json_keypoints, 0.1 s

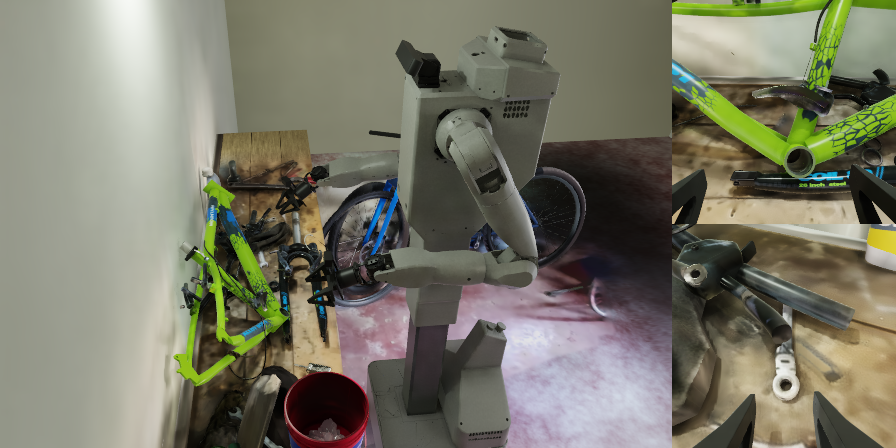R 527 -424 43, 81 31 -50, 36 -93 1, 35. L 456 234 176, 94 -3 -33, -2 -100 2, 89. Camera 534 1576 1332, -9 -82 -56, -99 11 0
{"right": {"points": [430.3, -461.1, 102.2, 517.4, -397.8, 42.4, 537.6, -449.3, 42.8]}, "left": {"points": [343.1, 237.5, 216.0, 455.0, 179.9, 177.2, 457.4, 288.8, 175.2]}}

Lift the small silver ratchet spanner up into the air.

{"right": {"points": [432.7, -463.8, 96.5, 519.1, -399.1, 37.0, 540.0, -451.5, 37.0]}}
